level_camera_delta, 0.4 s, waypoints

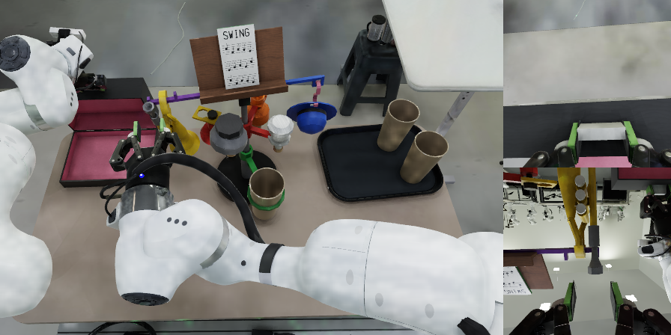R -206 580 468, -14 7 99, -99 2 -14, 46. L -445 743 738, -1 82 57, 100 0 2, 51. Camera 982, -1 84 54, 100 1 0

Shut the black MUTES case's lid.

R543483461500500500541 L500515439500500500459
